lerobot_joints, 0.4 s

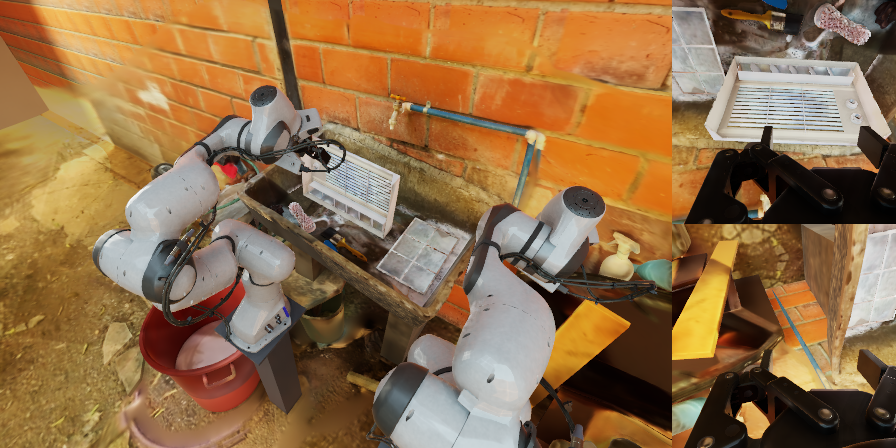R joints -2 -52 -1 -156 5 126 5, 376 -310 376, 37 5 -93, 16 98 12, 89. L joints 3 -64 7 -161 3 127 5, 349 357 410, 50 -1 -86, 0 100 -2, 88. Camera -379 -241 1144, 55 39 -74, 58 -82 0
{"right_j1.pos": -2.3, "right_j2.pos": -52.0, "right_j3.pos": -0.6, "right_j4.pos": -156.4, "right_j5.pos": 4.7, "right_j6.pos": 126.2, "right_j7.pos": 4.8, "right_grip.pos": 100, "left_j1.pos": 2.9, "left_j2.pos": -64.0, "left_j3.pos": 7.5, "left_j4.pos": -160.6, "left_j5.pos": 2.6, "left_j6.pos": 126.7, "left_j7.pos": 5.1, "left_grip.pos": 99}

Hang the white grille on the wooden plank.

{"right_j1.pos": -0.2, "right_j2.pos": -38.1, "right_j3.pos": 2.6, "right_j4.pos": -148.2, "right_j5.pos": 13.3, "right_j6.pos": 123.0, "right_j7.pos": 16.6, "right_grip.pos": 100, "left_j1.pos": 2.9, "left_j2.pos": -64.0, "left_j3.pos": 7.5, "left_j4.pos": -160.6, "left_j5.pos": 2.6, "left_j6.pos": 126.7, "left_j7.pos": 5.1, "left_grip.pos": 100}
